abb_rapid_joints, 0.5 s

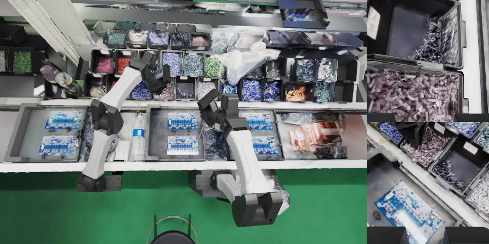R joints 3 71 53 -35 -28 -31, 296 -207 242, 51 49 -71, 69 -73 0, 9. L joints -24 150 142 -65 30 58, 478 13 138, 2 -56 -83, -100 -7 2, 16. Camera 36 -67 956, 31 -6 -95, -1 -100 6
T_ROB_R: MoveAbsJ [2.5,71.1,53.3,-34.9,-27.7,-31.2], vmax, fine, tool0;
T_ROB_R: g_MoveTo 8.8;
T_ROB_L: MoveAbsJ [-23.6,150.2,141.8,-65.3,30.0,57.6], vmax, fine, tool0;
T_ROB_L: g_MoveTo 16.1;

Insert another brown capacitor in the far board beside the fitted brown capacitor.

T_ROB_R: g_MoveTo 10.2;
T_ROB_L: MoveAbsJ [-25.7,152.2,145.4,-64.8,29.2,55.2], vmax, fine, tool0;
T_ROB_L: g_MoveTo 16.2;
